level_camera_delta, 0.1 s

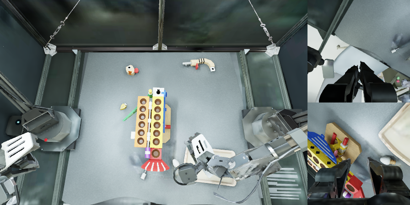R 129 693 58, -40 85 34, 40 49 -77, 30. L -327 513 -8, 18 95 -25, 82 0 57, 0. Camera 828, 0 95 32, 100 0 0

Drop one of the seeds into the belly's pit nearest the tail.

R519526484485513487501 L500500500500500500500
